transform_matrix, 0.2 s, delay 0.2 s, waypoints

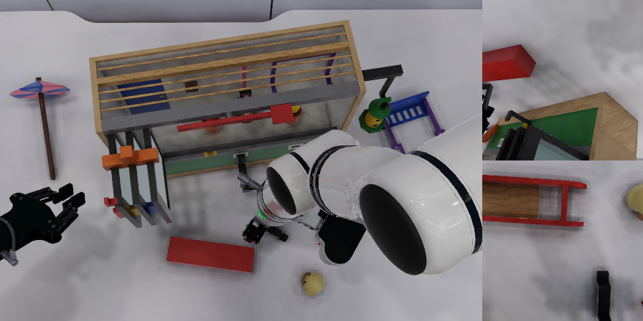R 317 -23 48, 7 10 -99, -85 52 -1, 40. L 331 238 143, 60 -62 -50, 57 77 -27, 17. Camera 156 4 868, 30 0 -96, -1 -100 0
right matrix: -0.516 -0.854 0.070 0.317 -0.847 0.521 0.105 -0.023 -0.126 -0.005 -0.992 0.048; gripper: 0.040
left matrix: -0.556 0.573 0.602 0.331 0.124 0.773 -0.622 0.238 -0.822 -0.271 -0.502 0.143; gripper: 0.017

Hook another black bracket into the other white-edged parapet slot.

right matrix: -0.510 -0.858 0.060 0.317 -0.852 0.514 0.102 -0.023 -0.119 0.001 -0.993 0.048; gripper: 0.000
left matrix: -0.564 0.567 0.601 0.332 0.132 0.779 -0.612 0.238 -0.816 -0.266 -0.514 0.143; gripper: 0.018
